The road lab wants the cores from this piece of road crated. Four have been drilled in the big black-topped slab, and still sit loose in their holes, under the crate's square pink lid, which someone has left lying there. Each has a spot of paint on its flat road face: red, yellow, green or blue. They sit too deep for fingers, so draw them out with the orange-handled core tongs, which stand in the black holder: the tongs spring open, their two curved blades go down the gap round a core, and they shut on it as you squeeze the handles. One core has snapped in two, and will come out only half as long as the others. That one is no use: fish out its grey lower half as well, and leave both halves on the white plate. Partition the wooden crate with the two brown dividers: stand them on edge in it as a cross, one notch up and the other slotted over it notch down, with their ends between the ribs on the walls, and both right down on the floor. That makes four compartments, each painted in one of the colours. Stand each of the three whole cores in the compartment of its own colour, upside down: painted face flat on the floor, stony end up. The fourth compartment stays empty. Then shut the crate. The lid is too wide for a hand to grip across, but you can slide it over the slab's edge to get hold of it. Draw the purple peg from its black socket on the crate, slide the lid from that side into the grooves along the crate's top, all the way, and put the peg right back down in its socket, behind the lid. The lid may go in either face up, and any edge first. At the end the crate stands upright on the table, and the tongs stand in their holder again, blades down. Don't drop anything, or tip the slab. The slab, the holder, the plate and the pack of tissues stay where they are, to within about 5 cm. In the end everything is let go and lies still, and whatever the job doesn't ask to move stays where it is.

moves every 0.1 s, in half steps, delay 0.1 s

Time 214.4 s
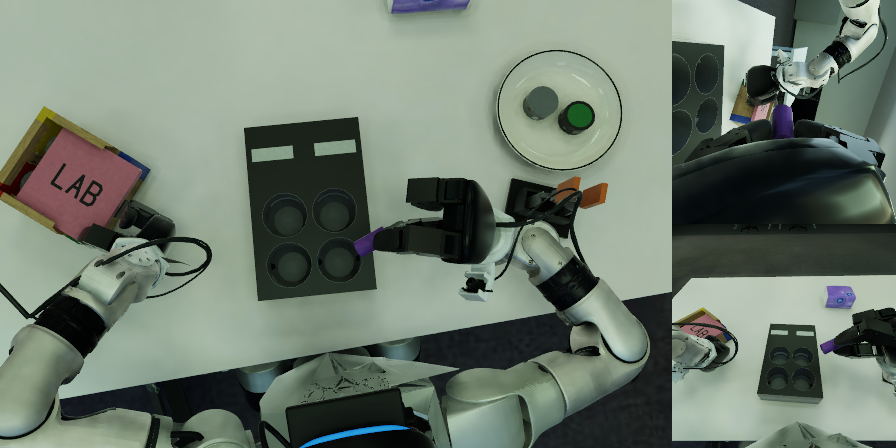C584 R510644259403521486482403483017e576656230 L415677264405515529515599499013e427621219

L502500500500500500512
L502500500500500500509
L500500498500500500507
L500502498500500500506
L502502498500500500506
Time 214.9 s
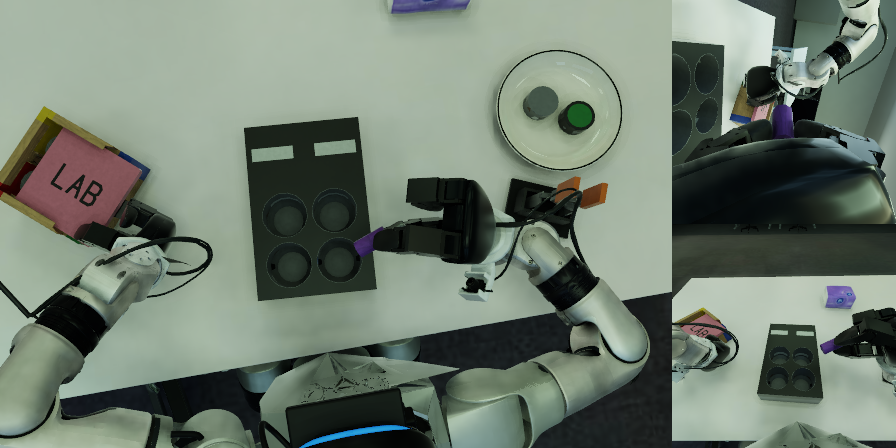C584 R510644259403521486482403483017e576656230 L416677264406514529515599499021e427621219

L500500500500500500506
L516500491498500498505
L531502483498500498505
L540502491497498495496
L538500501495498493500
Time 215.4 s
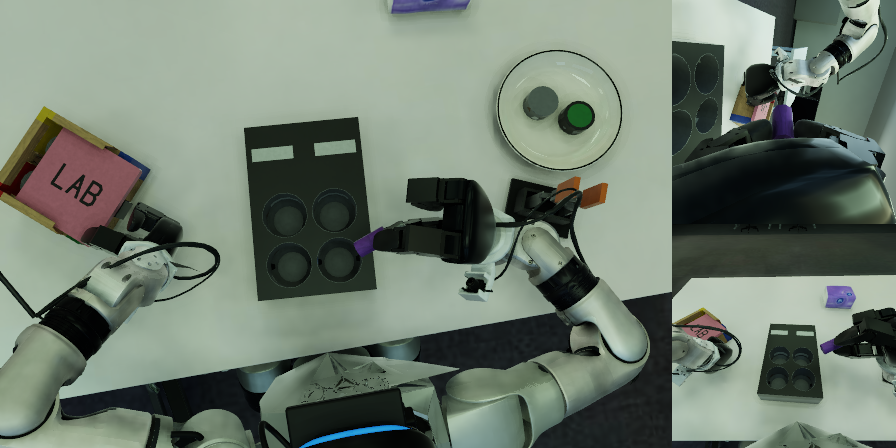C584 R510644259403521486482403483017e576656230 L419677263406515530515599499022e428621220

L533498518496498489490
L528498527494496489491
L526498535494496487489
L524498537494496487492
L524496539494496487490
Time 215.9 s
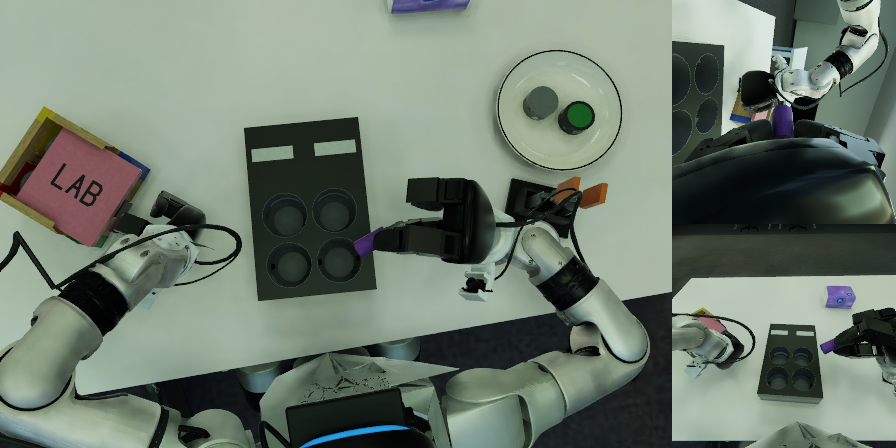C584 R510644259403521486482403483017e576656230 L427678268407524528523597494009e432620227

L521496540494496487494
L521496540495494485500
L522496538495494485500
L512498524495496491500
L502498511499496496500
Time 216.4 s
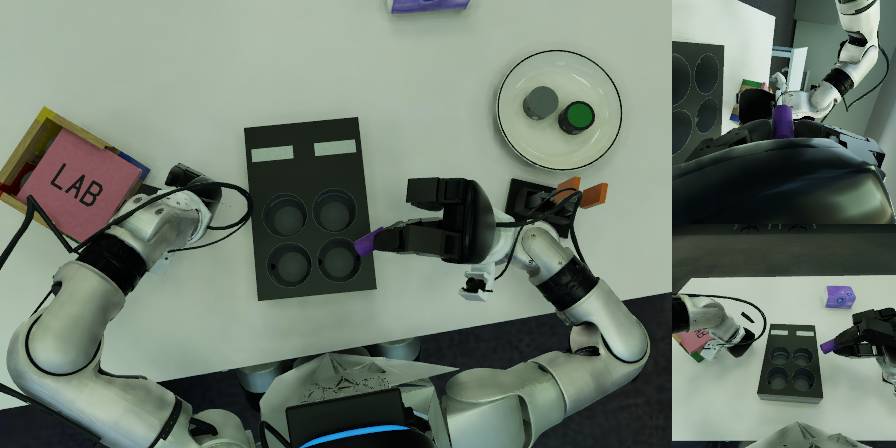C584 R510644259403521486482403483017e576656230 L432678277409534526532594489000e437620233

L491498505
L486498508
L480496513
L473496514
L474496512
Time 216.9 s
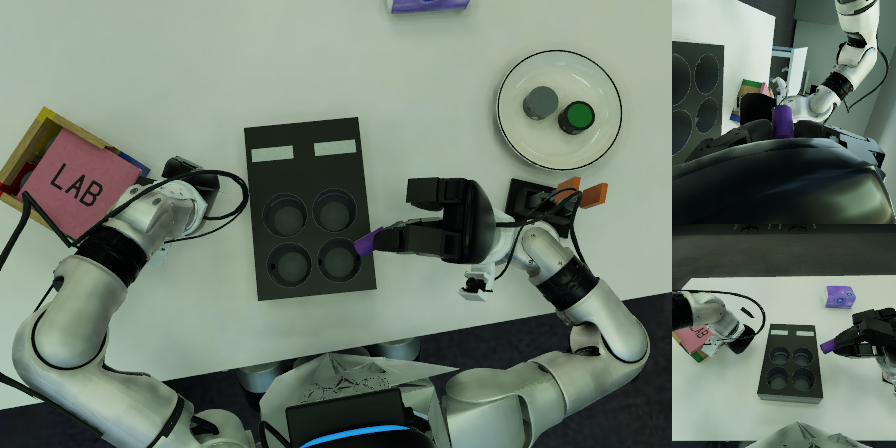C584 R510644259403521486482403483017e576656230 L430678278410535524534594489000e437620234

L474496512
L474496512
L474496510
L478496508
L480496509
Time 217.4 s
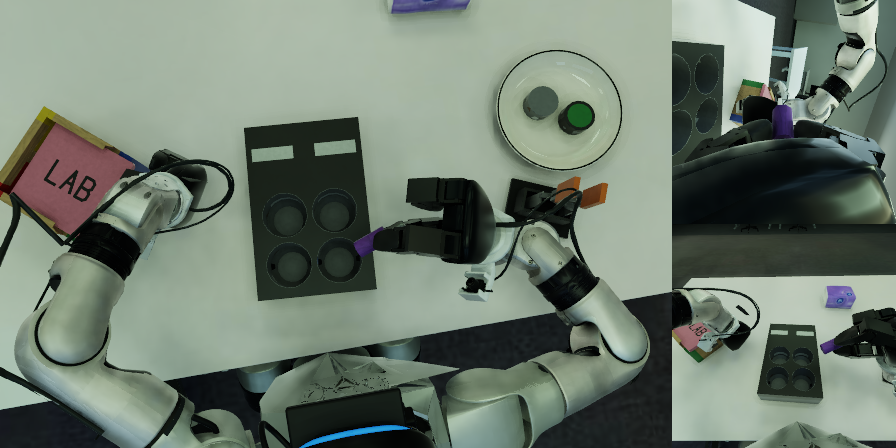C584 R510644259403521486482403483017e576656230 L426678281410536525534593489000e437621235

L478496508
L478494508
L483496505
L489496502
L489494502
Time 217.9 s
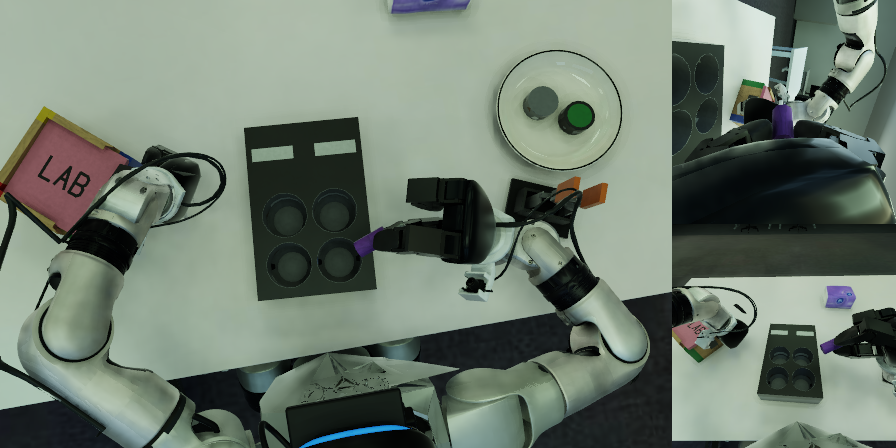C584 R510644259403521486482403483017e576656230 L425678282410536525535593488000e438622235

L487494502
L487494502
L489494502
L489494502
L489494502
L490494500
L490494500
L490494500
L489494502
L489494502
R489500502488492498490 L503490492504498503500
R479498504474482496490 L517484485504498501500
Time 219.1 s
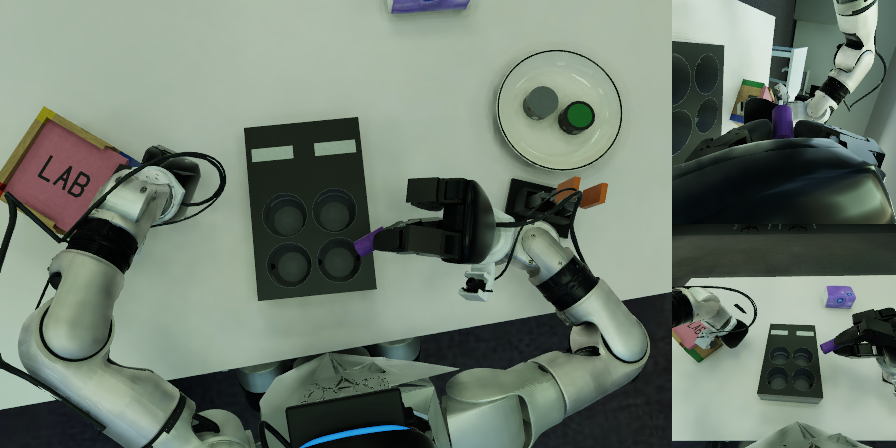C584 R509644259404522485481403483017e576656231 L425678281410536525534593488000e437621234

R472500507463478493490 L523478484508498489514
R472504507459476493490 L529478485508498479506
R472504507459476493490 L520474491511498470506
R472502507459476493490 L515472496515498462506
R472502509459476493490 L512468502516498456507
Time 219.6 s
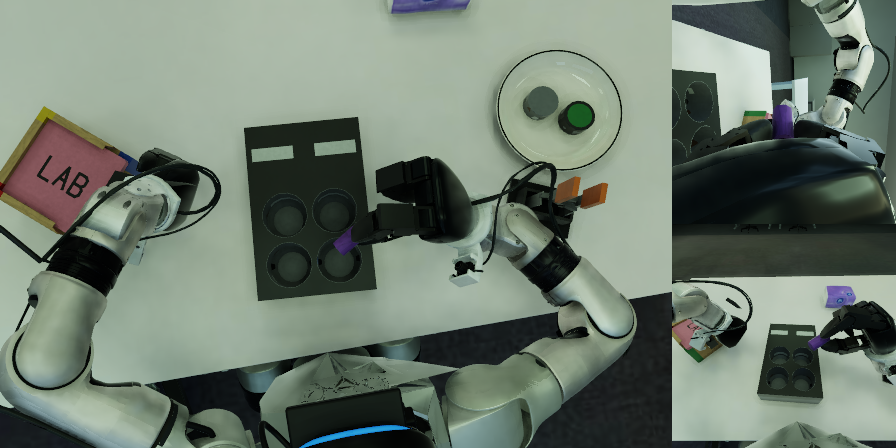C584 R502643260409520462477403505017e572656238 L426672279414545524546589497002e434618229

R472502509461476493490 L513466506518500456507
R472502509461476493490 L513462508518500456508
R472502509461476493490 L513460508520498457508
R472500509461476493490 L517458509518496456511
R472500509461478493490 L521458510518496456510
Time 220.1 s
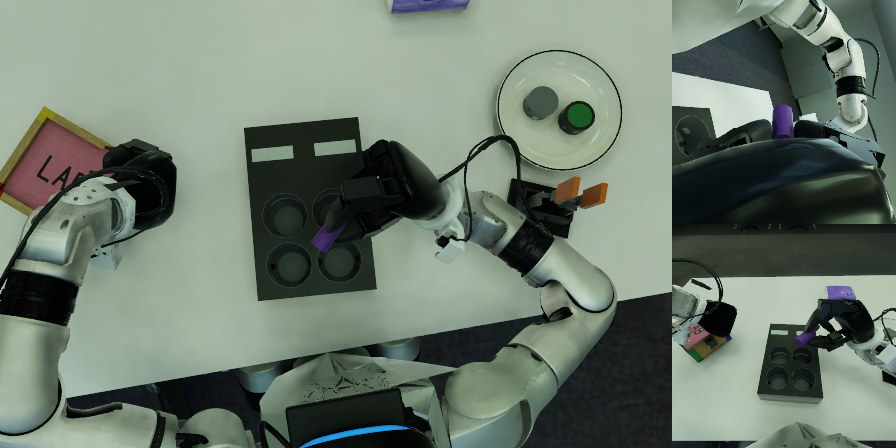C584 R495643262420511441468409527017e567657244 L426665279430566528570571510005e430617222

R472500509461478491490 L527456509516496454512
R470500511463476491490 L529454509515496452510
R470500511463476493490 L531452509515496452512
R470500511463478493490 L533452508513494451510
R472498509463478491490 L535450506513494451512
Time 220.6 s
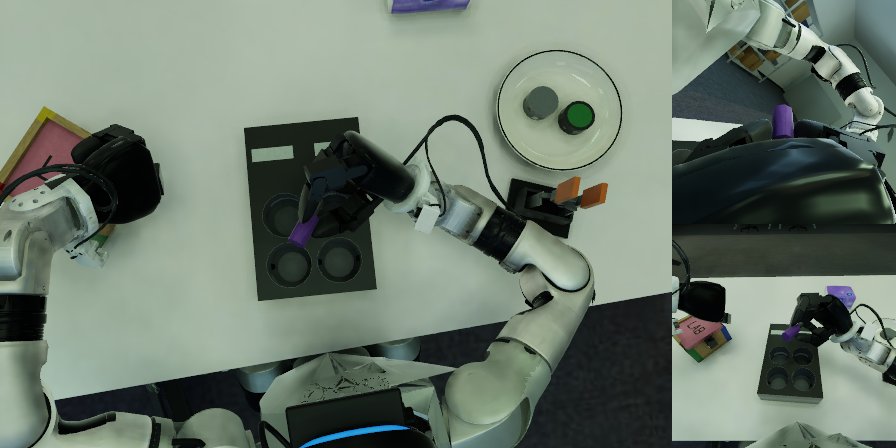C584 R489644263432496427457422545017e561657249 L430657280451581532587544520013e429617218

R470496509463476491490 L539448507511494451511
R470496509463476493490 L541448507511494449513
R470498511465476494490 L543446508509494449511
R470498511465476494490 L548446506507494448513
R470496509465476492490 L548446504505492450512
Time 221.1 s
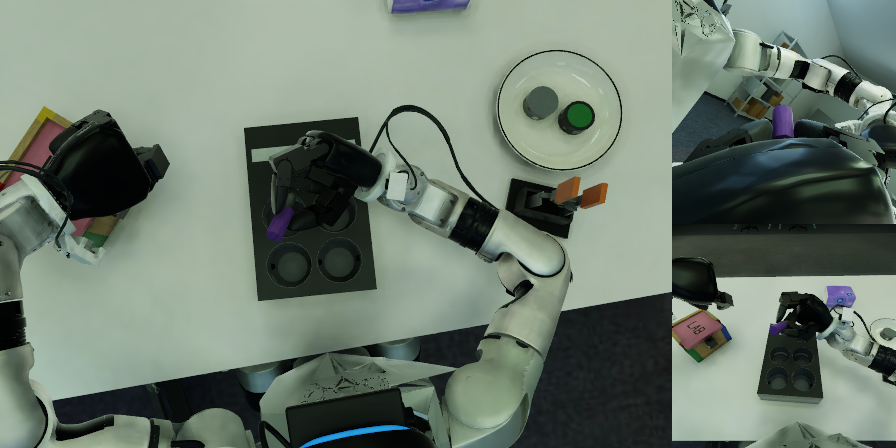C584 R482644265446477419443439556017e554658253 L436648282477592533595513530022e429617217

R472494509465478492490 L552446503503494450514
R472494509465476492490 L553444501503494450512
R470496509465476494490 L553444499501494449514
R470496509467476494490 L558446496497494449512
R470494509467476494490 L556452492492492450510e492508488
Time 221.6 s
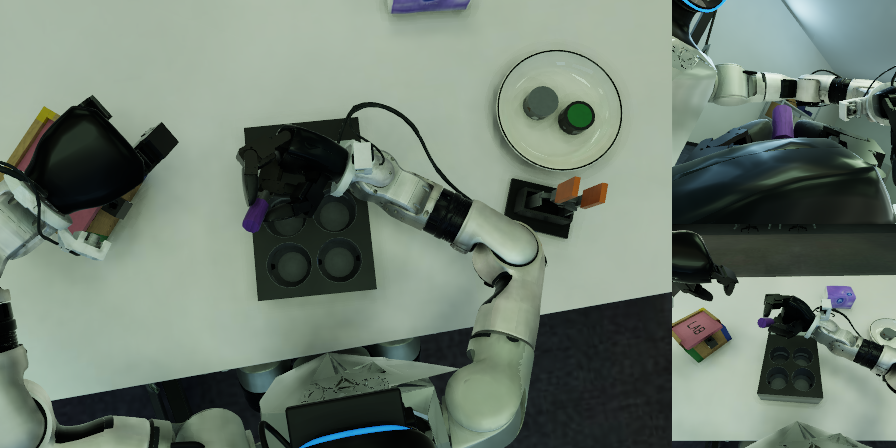C584 R475644267458456420430459559017e546658256 L445639282505595531591483537032e428617216

R470494509467476494490 L556454492492492450508e490510486
R470494509465476492490 L559452486492494450507
R470494509465476492490 L560452484490494452506
R481494507478484496490 L555462475484494453506
R493494503492494499490 L552470470482492454506
